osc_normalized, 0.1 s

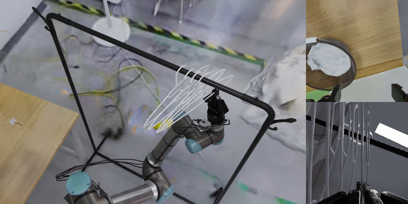R -280 -888 564, 25 -6 97, -95 16 26, 8. L 379 356 436, 48 2 -88, -1 100 1, 87. Camera -566 -134 1671, 34 -42 -84, -76 -65 1

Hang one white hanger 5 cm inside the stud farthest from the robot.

[0.000, 0.002, 0.000, 0.000, 0.000, 0.000, 1.00, 0.000, 0.000, 0.000, 0.000, 0.000, 0.000, -1.00]
